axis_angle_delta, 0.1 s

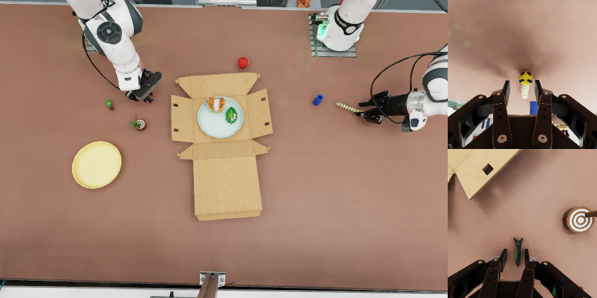R 307 -303 17, 0 0 -100, 79 -61 0, 37. L 357 571 23, -29 -55 -79, 91 -42 -4, 42. Camera 838 29 927, -32 -1 -95, -2 100 0

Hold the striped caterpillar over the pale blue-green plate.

right position: 0.4 -0.1 -0.3; rotation: -0.78 -0.53 0.32 0.8; gripper: 3.6
left position: 0.1 -0.7 -0.8; rotation: -0.05 -1.00 0.02 2.4; gripper: 4.3
